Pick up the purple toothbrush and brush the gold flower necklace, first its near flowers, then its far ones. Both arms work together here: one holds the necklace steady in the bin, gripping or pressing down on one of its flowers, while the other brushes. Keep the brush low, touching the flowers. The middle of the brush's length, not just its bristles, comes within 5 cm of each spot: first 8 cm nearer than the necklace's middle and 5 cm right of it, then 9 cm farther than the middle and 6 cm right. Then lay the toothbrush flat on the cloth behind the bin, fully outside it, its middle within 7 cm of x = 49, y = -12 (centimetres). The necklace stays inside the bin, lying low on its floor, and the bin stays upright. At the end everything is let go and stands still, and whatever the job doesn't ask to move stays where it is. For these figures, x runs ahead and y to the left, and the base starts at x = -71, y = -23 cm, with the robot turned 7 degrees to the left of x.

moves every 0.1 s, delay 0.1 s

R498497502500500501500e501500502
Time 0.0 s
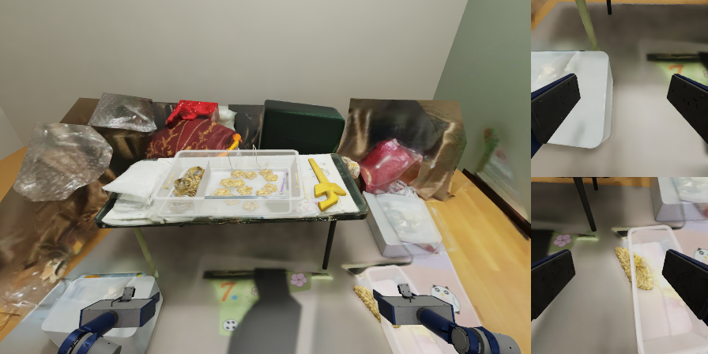C534 R598692367500567574600499501086e603641238 L402693364496568573600502503086e401642236 E500534

R491488508500499504500e506499509
R481474516501498507500e511498517
R473462521501498510500e517495525
R466452521500497512500e521492532
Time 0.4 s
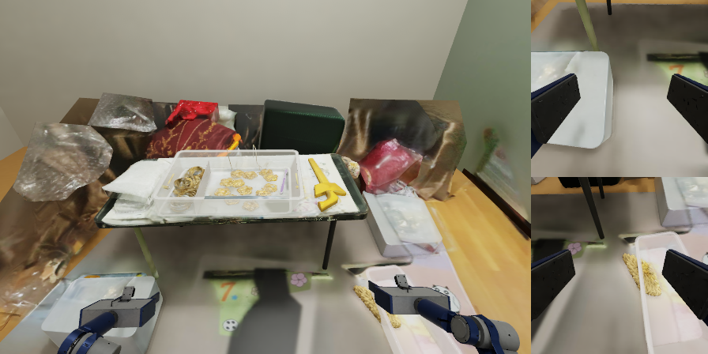C534 R589679374491566574599512502086e608639246 L402693364496568573600502503086e401641236 E500534

R462444517499495513500e525488537
R460439511497494513500e528484541
R461439500495494511500e530478543
R466442489492494508500e532473543
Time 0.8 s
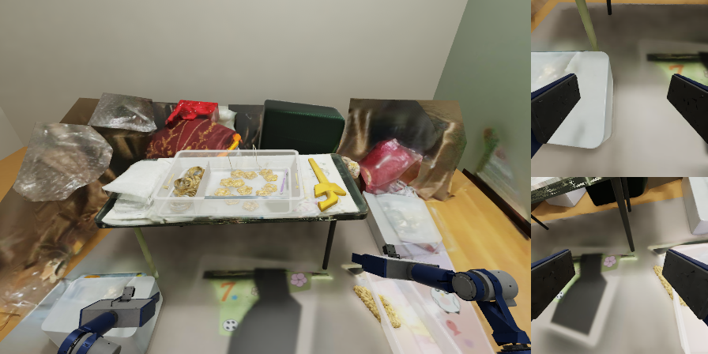C534 R571653375472567569595531508086e619631262 L402693364496568573600502503086e401642236 E500534

R474447478490494504500e533467543
R485455468489496501500e533462539
R499463462488499497500e533458534
R512470457487501493500e531455530
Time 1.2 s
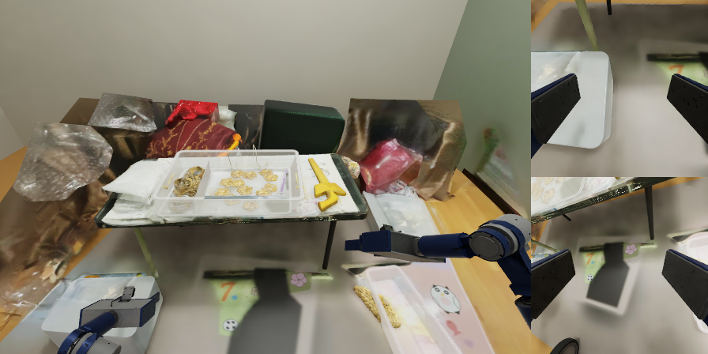C534 R566635360470578554594533505086e632616277 L402693364496568573600502503086e401642236 E500534

R524477454487504490500e529455523
R535481455488506488500e527455518
R542484458490508487500e525459511
R544486461492509487500e521462506
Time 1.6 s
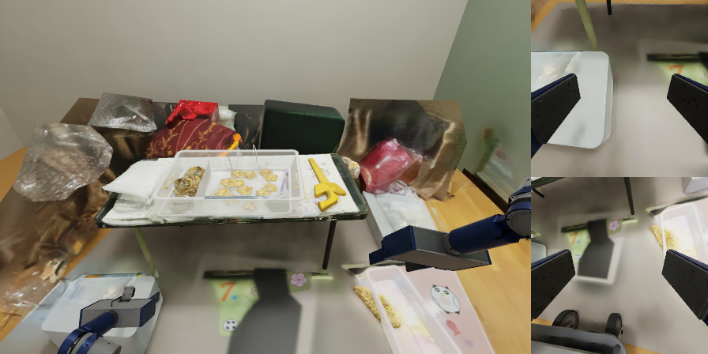C534 R579628343487589543598518492086e642600285 L402693364496568573600502503086e401642236 E500534

R542487466494509488500e518467503
R538488473496509489500e514473501
R529491480497507492500e510481500
R517495488498503496500e506489499
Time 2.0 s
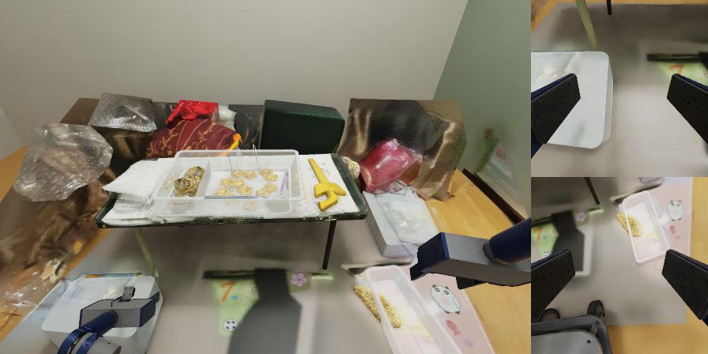C534 R594624331506592538598502479086e648589286 L402693364496568573600502503086e401642236 E500534

R507498496e503496499
R502500499
hold
hold
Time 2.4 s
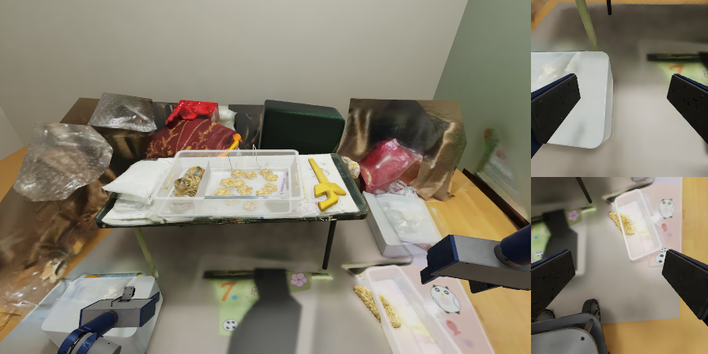C534 R596623330507593537598501479086e649587286 L402693364496568573600502503086e402641237 E500534

hold
L509499504500501499500e502500504
L534496514500504495500e506500515
L567488527500509490500e512499530
L597476535500514487500e518497544
L622461538500518486500e523491555
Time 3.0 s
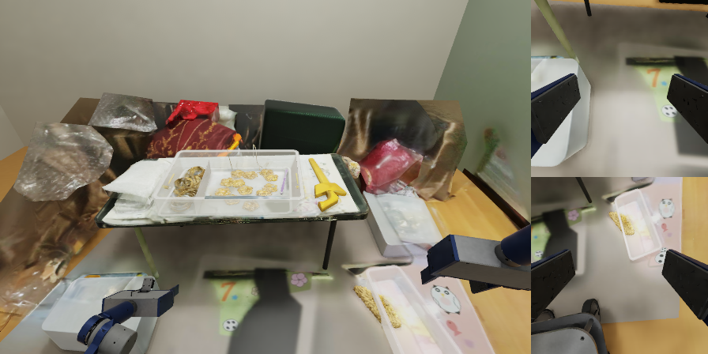C534 R596623330507593537598501479086e649587286 L435686376519568571598486487086e408639252 E500534

L641445533501523487500e527484563
L648431521502527490500e530476566
L647420505503529494500e532466567
L638416488504530498500e533457564
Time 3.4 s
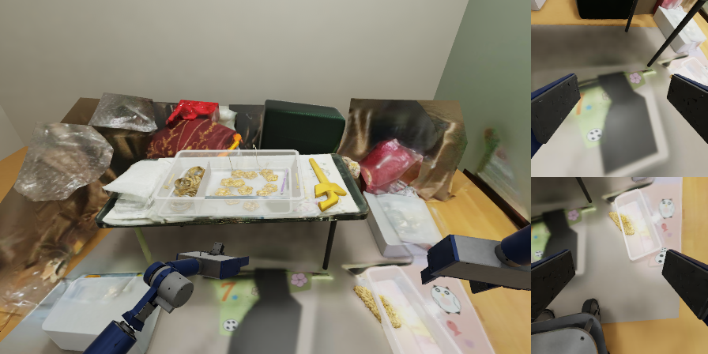C534 R596623330507593537598501478086e649587286 L498657382554562557582475449086e420627278 E500534

L622421473505530503500e533450558
L601430464507528507500e531446550
L579444461507525509500e528446540
L559456462507521511500e526449530
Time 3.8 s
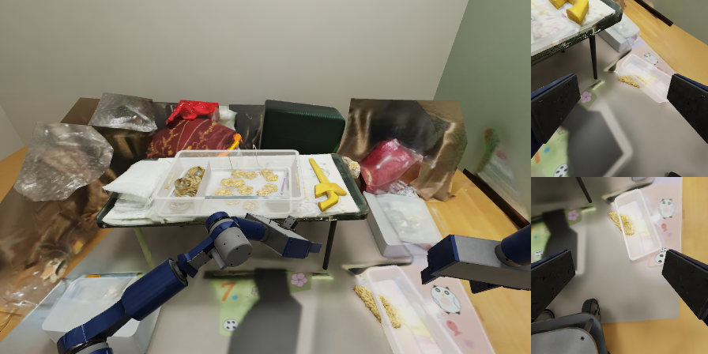C534 R596623330507593537598501478086e649587286 L536633369566564539560486421086e431610296 E500534

L540468469507516511500e521456521
L525479477506511509500e515467514
L512489488504506505500e508480507
L504496496501502502500e503493502
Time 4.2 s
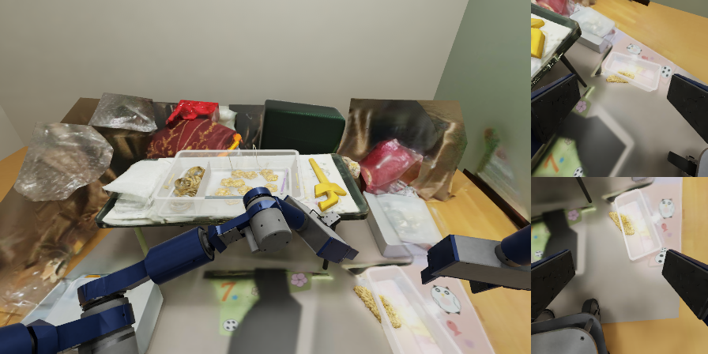C534 R596623330507593537598501478086e649587286 L548624358563570533546500411086e438595303 E500534

hold
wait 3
B505498505
B509496510
B514494514
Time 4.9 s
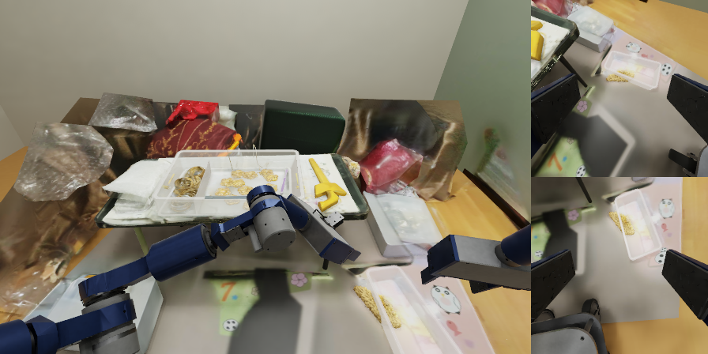C534 R596623331507593537598501479086e649587288 L548624359563571533546500411086e439594304 E500534

B517493516
B518492517
B518492517
B518492517
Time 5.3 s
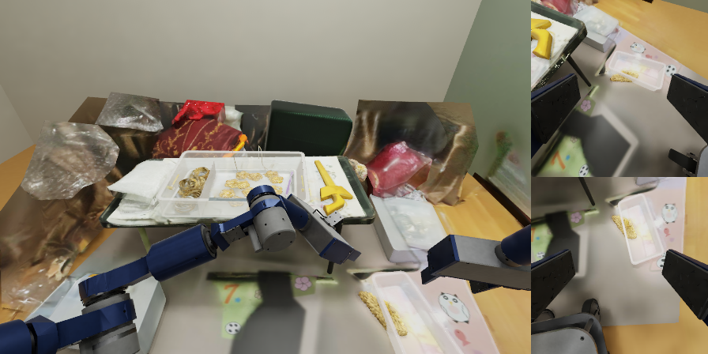C534 R595622332507593537598501479086e649586288 L547623360563571533547500412086e438593305 E500534

B517492517
B517492517
B517492517
B518492517
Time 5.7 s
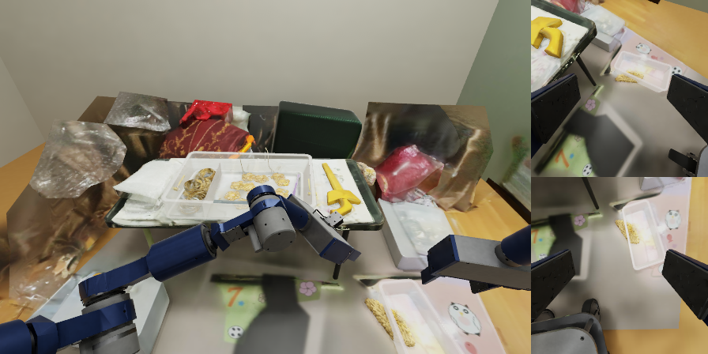C533 R595622334507593537598501479086e649586290 L547623361563571533547500412086e438593306 E500534

B518492517
B518492517
B518492518
B517492518
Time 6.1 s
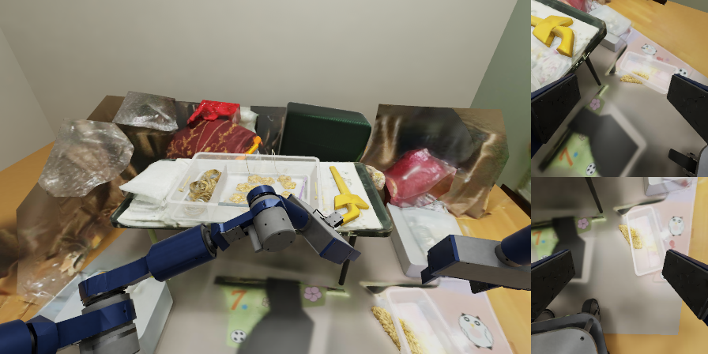C534 R595620335507593537598501480086e648584291 L546621362562571534547500412086e438592306 E500534

B517492517
B517492517
B518492517
B518492517
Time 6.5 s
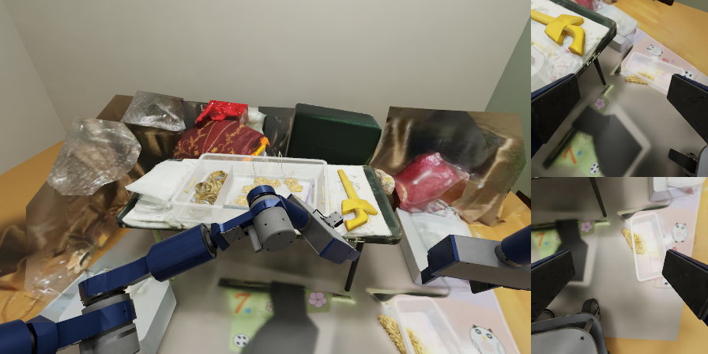C533 R595621331507593537598501479086e648585287 L546622359563571533546500411086e437592304 E500534

B518492517
B518492517
B517492517
B517492517
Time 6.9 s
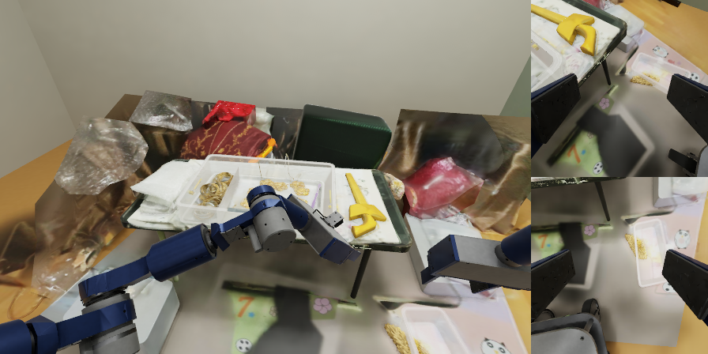C533 R593620333507593537598501479086e647584288 L545621360563571533547500412086e436591305 E500534

B517492517
B518492517
B518492518
B518492518
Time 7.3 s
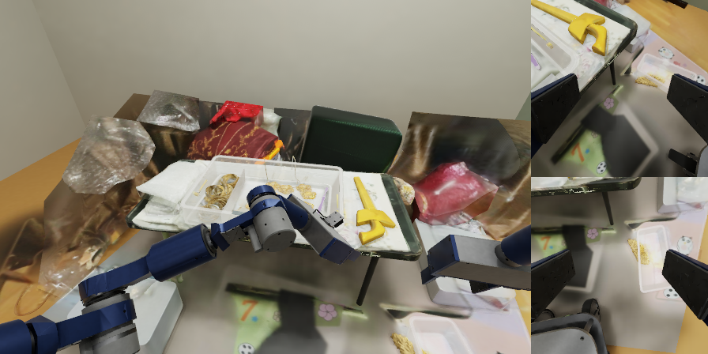C533 R597620332507593537598501479086e650584288 L548621360563571533546500411086e439591305 E500534

B518492518
B517492517
B517492517
B517492517
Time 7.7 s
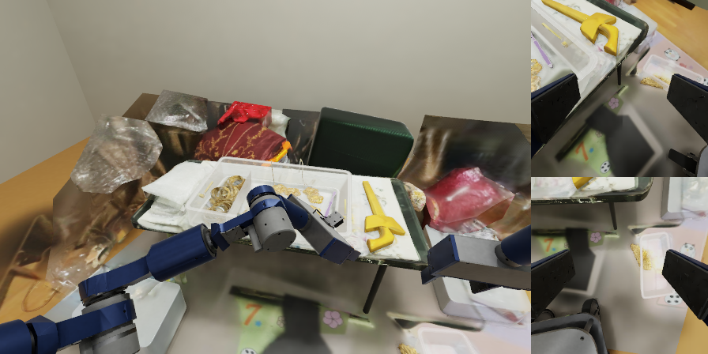C533 R598622332507593537598501480086e652586288 L550623359563571533547500412086e441593303 E500534

B517492517
B518492517
B518492517
B518492517
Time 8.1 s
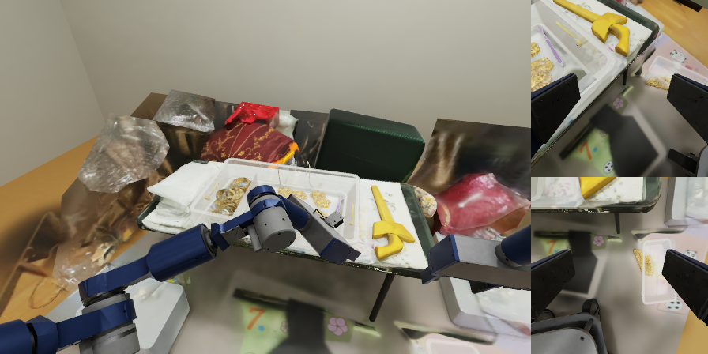C533 R595621336507593537598501480086e649584292 L547622363563571533547500412086e438592307 E500534

B517492517
B517492517
B517492517
B517492517
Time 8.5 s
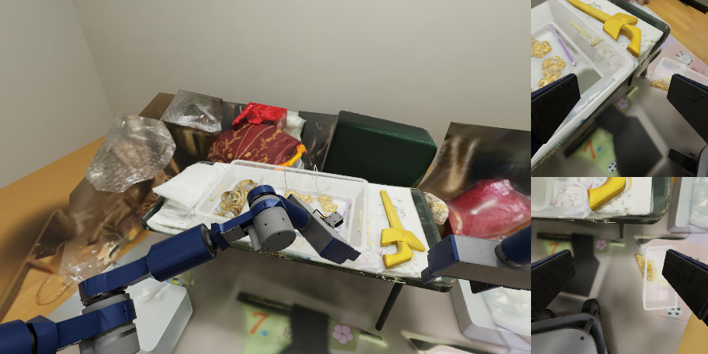C534 R594623335507593537598501480086e648587292 L545624362562571534548500412086e437594306 E500534

B517491517
B517491518
B517491517
B518492517
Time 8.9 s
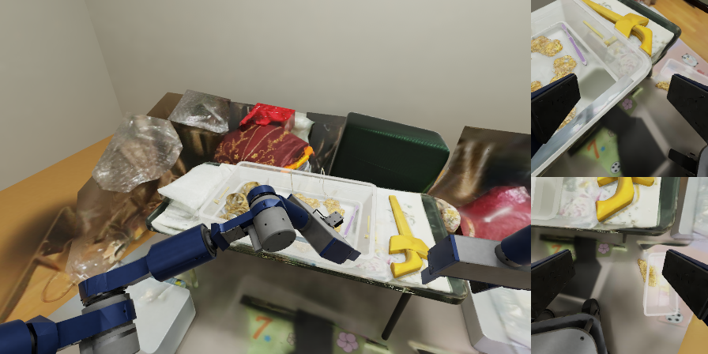C533 R596620333507593537598501479086e649583289 L548621361563571533547500412086e439591305 E500534

B518492517
B518492517
B517492517
B517492518
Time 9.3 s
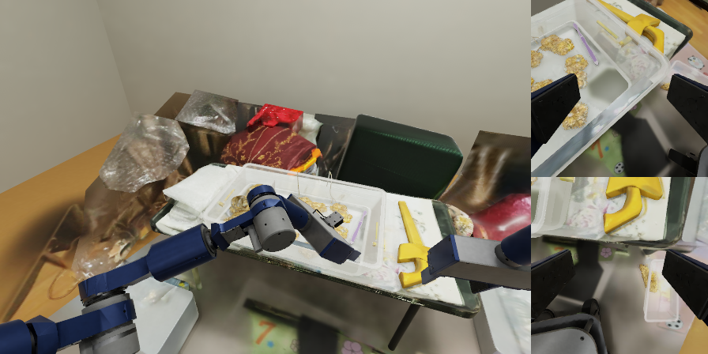C533 R595621336507593537598501480086e649584292 L546621363562571534548500412086e438592306 E500534

B517492518
B517492517
B517492517
B517492517
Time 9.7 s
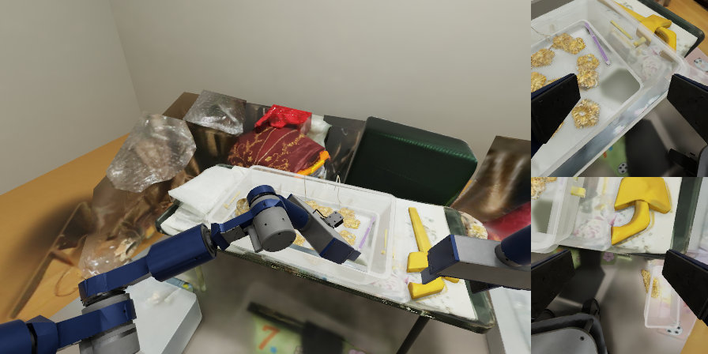C533 R596622333507593537598501480086e650586290 L547623360562571534547500412086e439593304 E500534

B517492517
B517492517
B518492517
B518492517
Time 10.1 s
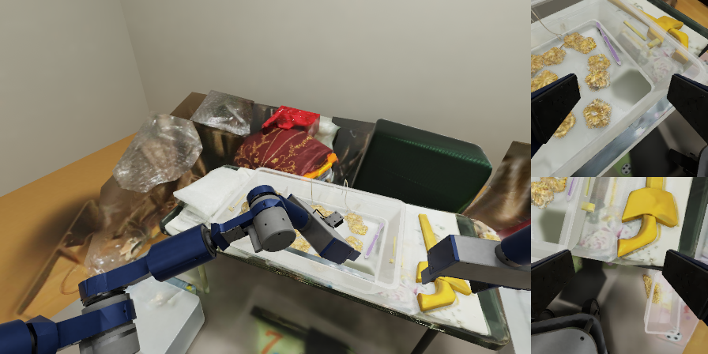C532 R595620336507593537598501481086e649584293 L546621363562571534548500412086e438591307 E500534

B518492517
B518492517
B518492517
B518493518
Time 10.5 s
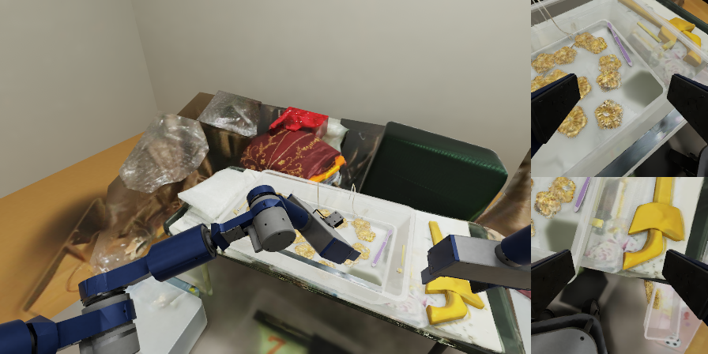C534 R595622334506593537598501481086e649585291 L546623361562571534548500412086e438593304 E500534

B518493517
B518493518
B518493517
B518493517
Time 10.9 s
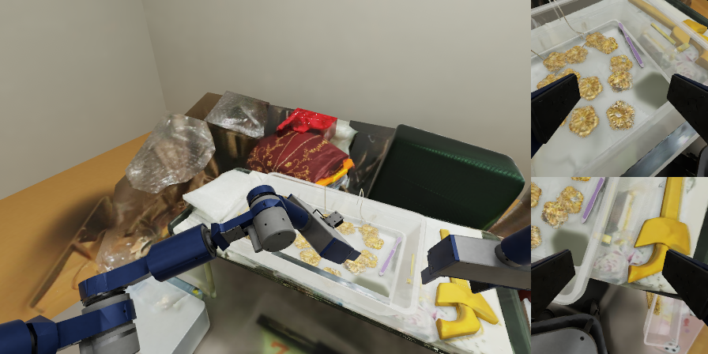C533 R594619337507593537598501480086e648582294 L545619364562571534548500412086e437590308 E500534

B518493517
B518494517
B518494517
B518494517
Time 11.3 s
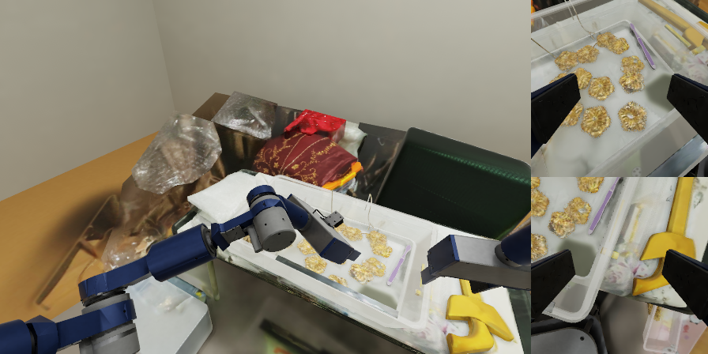C534 R593622332508593537597501478086e646585287 L545623361563571532545500411086e436593307 E500534

B518493517
B518493517
B518493518
B518493518
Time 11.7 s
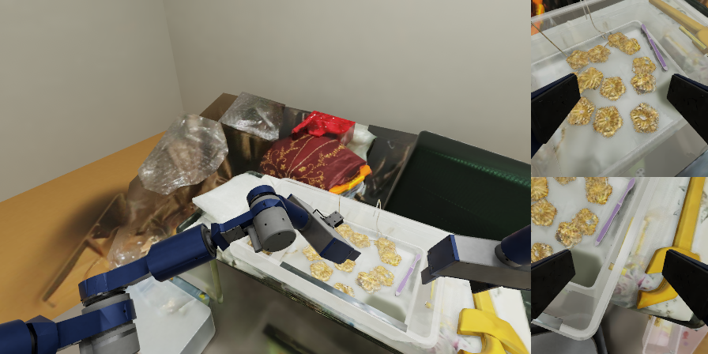C533 R597624333507593537598501480086e651588290 L549625361563571533547500412086e440595305 E500534

B518493517
B518493517
B518493517
B518493517
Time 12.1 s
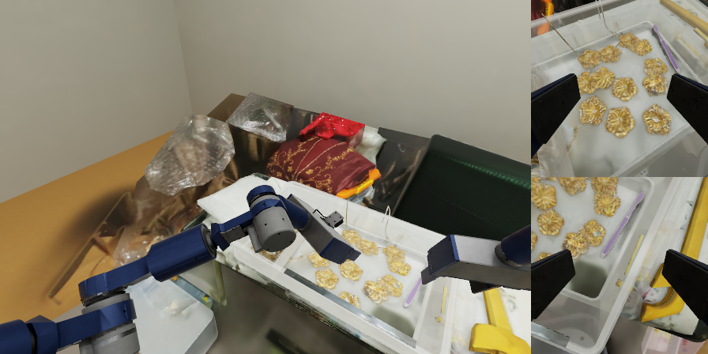C533 R596622332507593537598501479086e649586288 L547623360563571533547500412086e439593304 E500534

B518493517
B518493517
B518493517
B518493517
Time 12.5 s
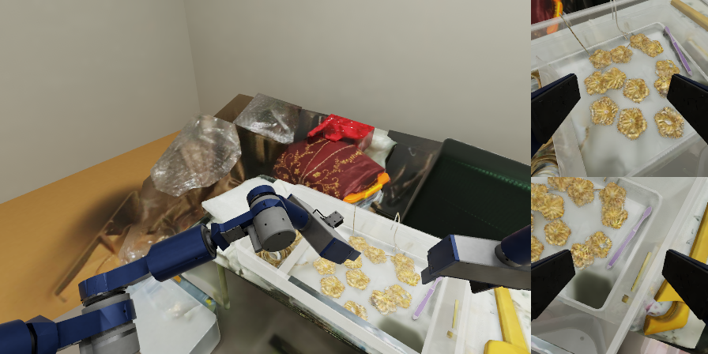C533 R596622332507593537598501478086e650586287 L548623360563571532546500411086e439593306 E500534

B518494517
B513495513
B508497508
hold
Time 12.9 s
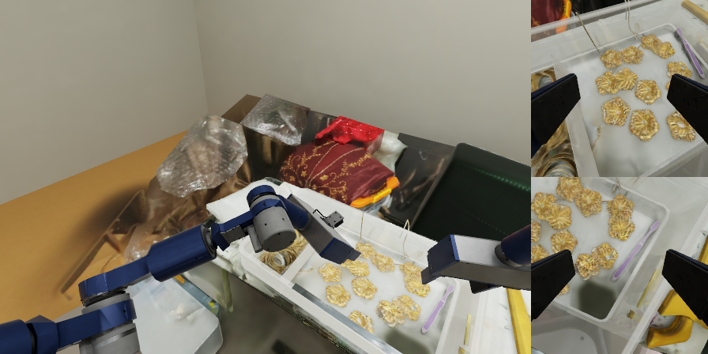C534 R597624332507593537598501479086e651588287 L549625360563571533547500411086e440595305 E500534

hold
hold
hold
E325560
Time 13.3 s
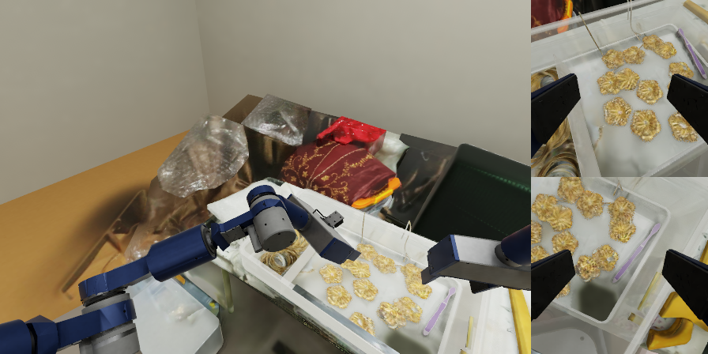C534 R597624331507593537598501479086e651588287 L549625359563571533546500411086e440595305 E492537

E325560
E370522
E440502
E486501
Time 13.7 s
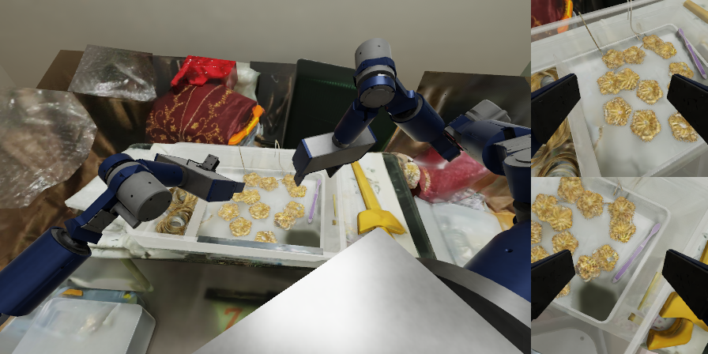C545 R532619365486593535594501534086e601583356 L477620363535571561587500450086e414590258 E467546

hold
hold
R501505501499504499460 L500505500500500500460
R503510502498508498460 L500509501500500500460
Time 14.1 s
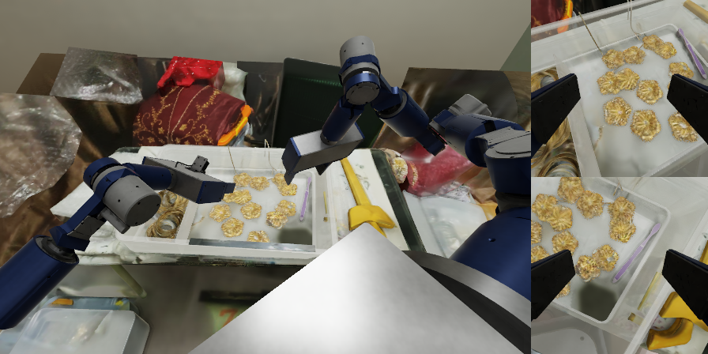C546 R526620367486593534593500537063e594584361 L470620362532570563589500454063e414591254 E465546

R504512502497509498461 L500509502499500501460e515511497
R504513502496510498477 L500510501499500501460e519513496
R503512502496509498494 L501509501499499499472
R503512502497509498500 L501511501499500500493
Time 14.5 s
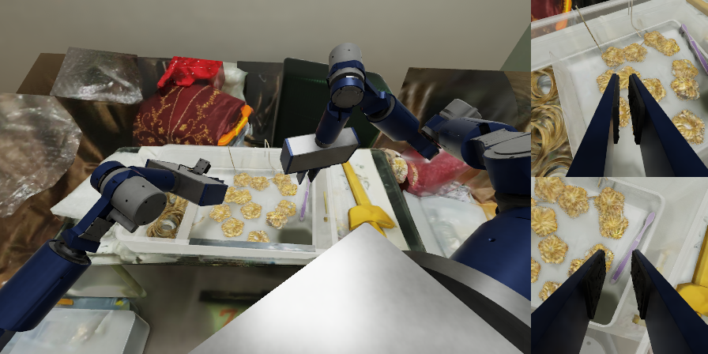C546 R528626368494595530598499521024e592587360 L470625362532572562589500454000e418595253 E465546

R504513502497510498500 L499513501
R503513502497509498500 L500512501e514510496
R503513501497509498500 L500513502499500500500e517510496
R503513501496509498500 L501513501
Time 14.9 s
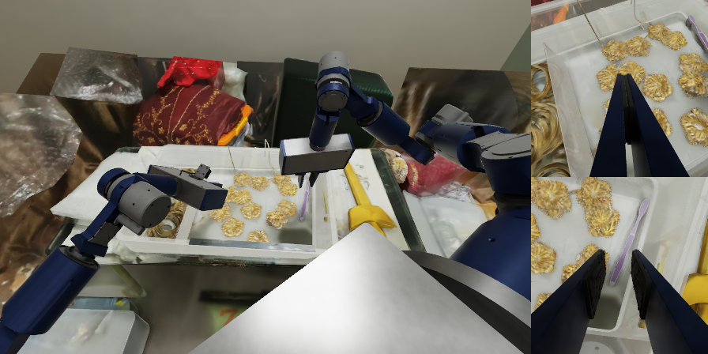C546 R529630369501596527600497509024e590589359 L470630363531572562589500454000e421597252 E465546

R502512501497509498500 L500512501499500501500
R501507501498505499500 L500507501
R501506500498504499500 L500506501
R501509500498506499500 L500509501e510505498
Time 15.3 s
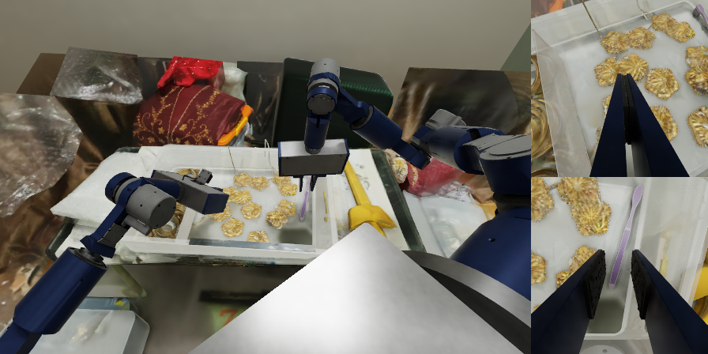C546 R530634369505597523600495499024e588592359 L470633364531573561589501454000e423598251 E465546

R501509501498506499500 L500510501499499500500e511504498
R501508500498506499500 L501508501
R501506500499505499500 L500506500
R501506500499504499500 L500505500
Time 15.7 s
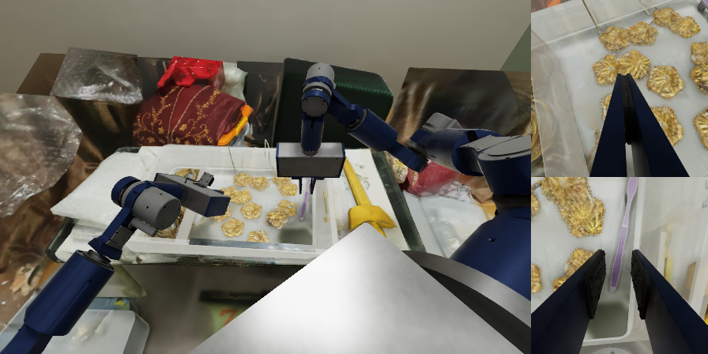C546 R530638369509598519599493490024e587594358 L470637364530573561589501455000e425599251 E465546

R500506500498504499500 L500506501499500500500
R500505500498504499500 L500506501
R500505500499504499500 L500504501
R501505500499503499500 L500504501e507502499
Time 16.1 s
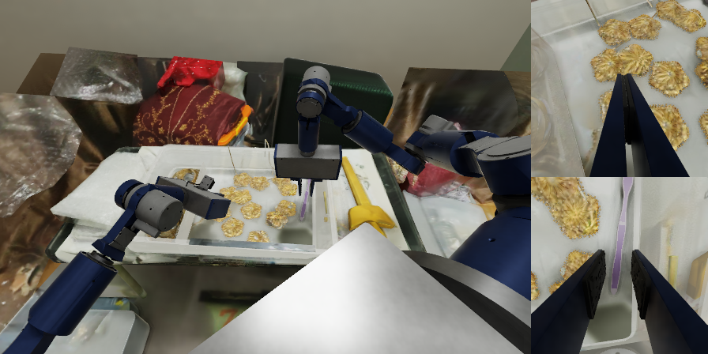C546 R530640370511598517598492485024e586595357 L470640364530574560589500455000e426599251 E465546

R501505500499503500500 L500505500e507502499
R500504500499503500500 L501504500499500501500
R500505500499503499500 L500504501
R500503500 L500503500
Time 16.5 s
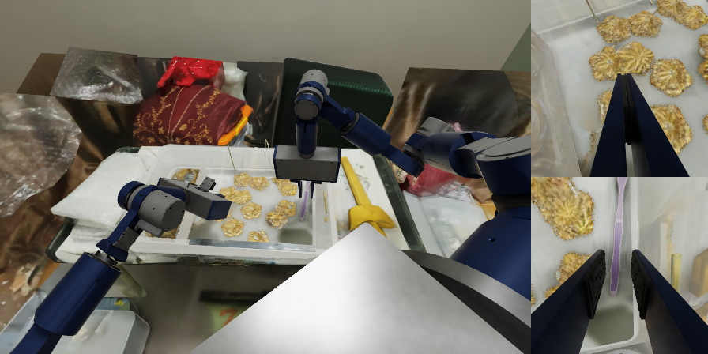C546 R531642369513598514598490480024e585596357 L470642364530575559589500455000e428599251 E465546

R500502500499502500500 L500502500
R500504500499503499500 L500504500
R500505500499503499500 L500504501
R500504500499503500500 L500504501
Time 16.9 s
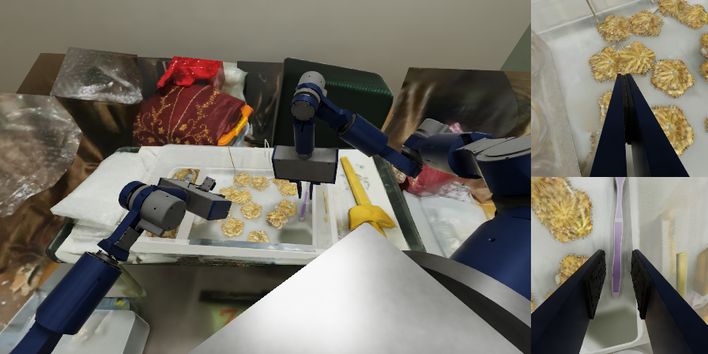C546 R531644369514598512597489477024e584596357 L470642364529575559589501455000e428599251 E465546

R500504500499503500500 L500505501
R500503500499502499500 L500504500
hold
hold
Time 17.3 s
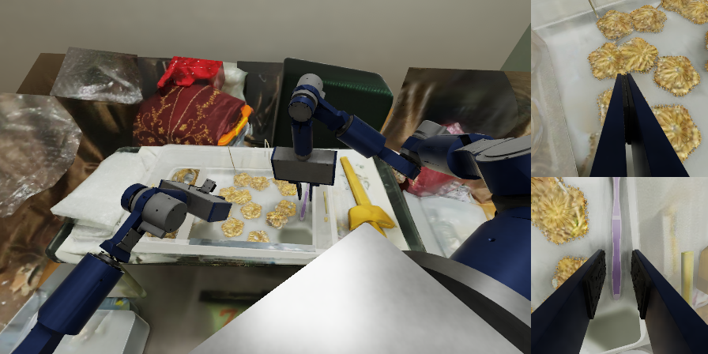C546 R531645369515598511596488474024e584597356 L470644364529575559589501455000e428599251 E465546

hold
hold
R500505499 L499503500
R500510497 L498506500
R500513497 L498508499
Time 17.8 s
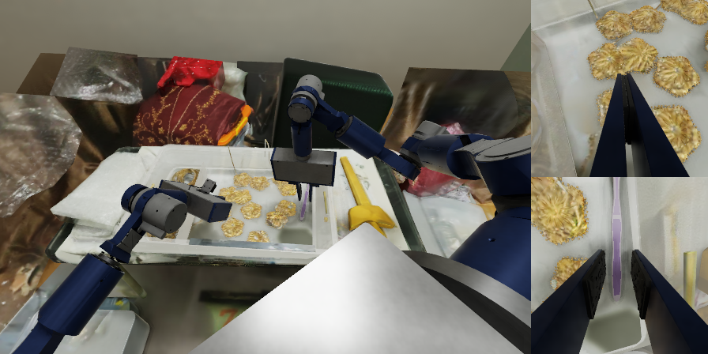C546 R531647369515598511596488474024e584598356 L469645365530575560589501455000e428600250 E465546

R500513498 L498509499
R500509499 L499506499
R500508499 L499505499
R500509499 L499507499
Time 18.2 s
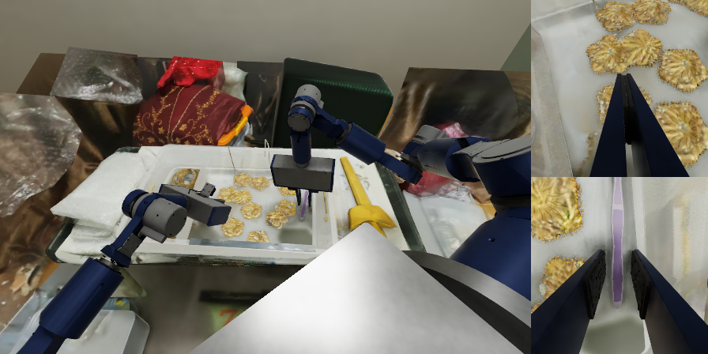C546 R531651368515598511596488474024e585600355 L469648364530575560589500455000e428601250 E465546

R500506500 L499505500
R500504500 L500503500
R500504500 L500503500
R500502500500500500477 L500502500
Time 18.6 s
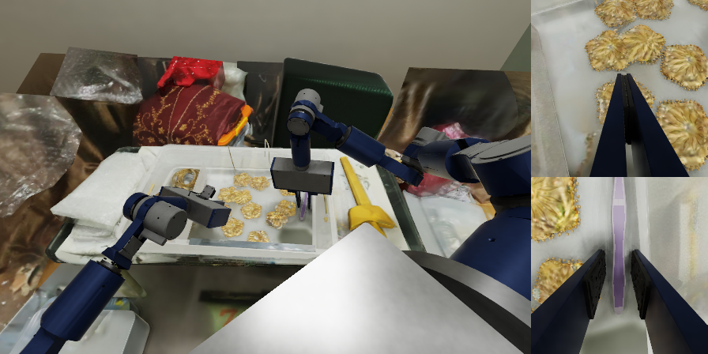C546 R530652369515598511596489474018e585600354 L469649364530575560589500455000e428601249 E465546

R501501500500500500477
R501500499500500500488
R501501499500500500488
R501501499500500500488
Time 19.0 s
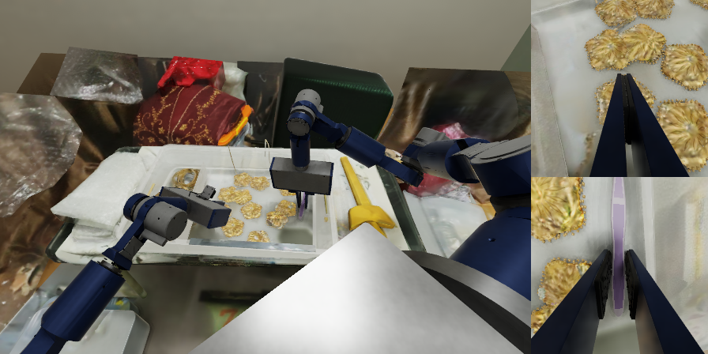C546 R530653369514598512596490474013e585600354 L469649364530575560589500455000e428602249 E465546

R501500499
hold
R502498502
R502496504
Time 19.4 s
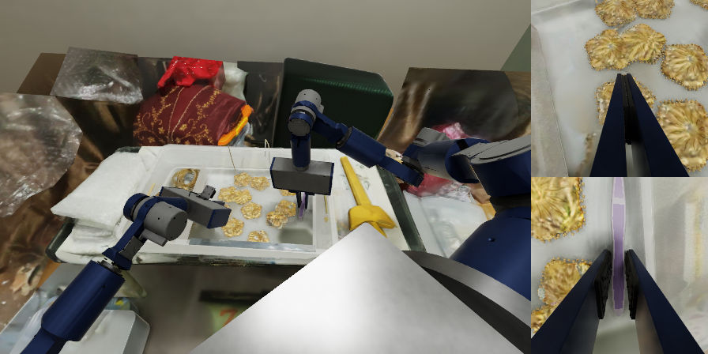C546 R530653369514598511596489474013e586600354 L469649364530575560589500455000e428602249 E465546

R501497504
R500497502
R500496501
R500495502
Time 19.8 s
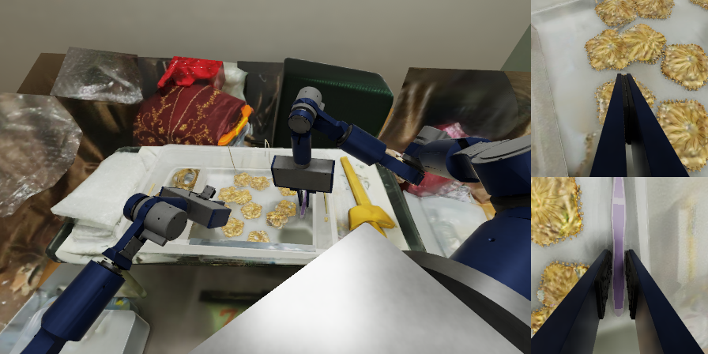C546 R531651370515598511596489474013e586599355 L469649364530575560589500455000e428602249 E465546

R500496502
R500496501
R500496501
R500496501
